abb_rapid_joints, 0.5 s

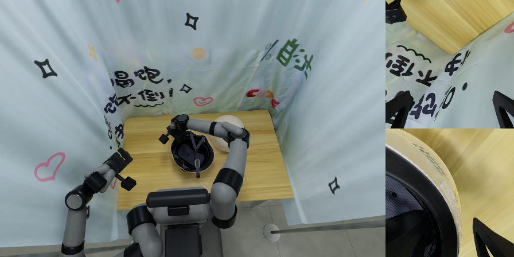R joints -70 20 -78 -91 -6 22 -78, 413 22 127, -16 -2 -99, 77 63 -13, 50. L joints -161 125 -116 -134 -5 -37 -88, 198 252 406, 57 2 -82, -52 78 -35, 89. Camera -108 -45 1221, 47 -2 -88, -7 -100 -2
T_ROB_R: MoveAbsJ [-70.0,20.2,-78.0,-90.5,-6.3,21.9,-77.7], vmax, fine, tool0;
T_ROB_R: g_MoveTo 49.8;
T_ROB_L: MoveAbsJ [-161.0,125.2,-115.7,-134.4,-5.3,-37.2,-88.1], vmax, fine, tool0;
T_ROB_L: g_MoveTo 89.3;

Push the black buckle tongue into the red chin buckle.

T_ROB_R: MoveAbsJ [-79.3,31.4,-75.9,-103.9,-2.6,13.8,-81.9], vmax, fine, tool0;
T_ROB_R: g_MoveTo 44.2;
